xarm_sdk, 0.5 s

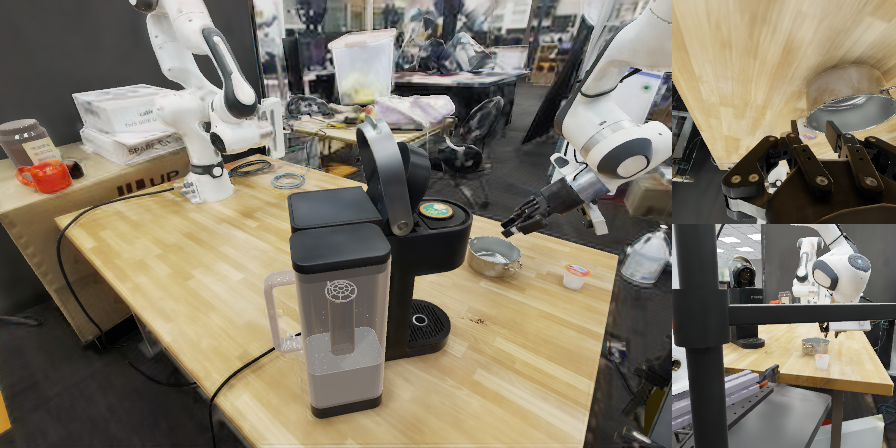R 556 -195 85, 57 33 -75, -50 87 0, 40. Camera 259 589 527, 69 -53 -50, -62 -78 -3
arm.set_servo_cartesian([556.2, -195.0, 85.0, 179.6, 41.6, -150.4])
arm.set_gripper_position(381)

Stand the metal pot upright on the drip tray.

arm.set_servo_cartesian([558.8, -195.6, 82.0, 179.9, 41.7, -149.9])
arm.set_gripper_position(384)
